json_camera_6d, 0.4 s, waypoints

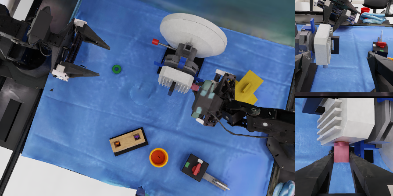R 147 -28 767, -48 -38 79, 33 -91 -24, 17. L -119 -96 660, 94 33 4, -31 93 -21, 69. Camera 911, 0 -20 -98
{"right": {"position": [0.147, -0.028, 0.767], "rotation": [-0.813, -0.143, -0.564, 0.328, -0.913, -0.241], "gripper": 0.017}, "left": {"position": [-0.119, -0.096, 0.660], "rotation": [0.106, -0.183, -0.977, -0.313, 0.927, -0.207], "gripper": 0.069}}

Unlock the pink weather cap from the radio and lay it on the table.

{"right": {"position": [0.146, -0.031, 0.765], "rotation": [-0.720, -0.365, -0.591, 0.372, -0.921, 0.116], "gripper": 0.000}, "left": {"position": [-0.119, -0.096, 0.660], "rotation": [0.105, -0.184, -0.977, -0.312, 0.927, -0.208], "gripper": 0.069}}
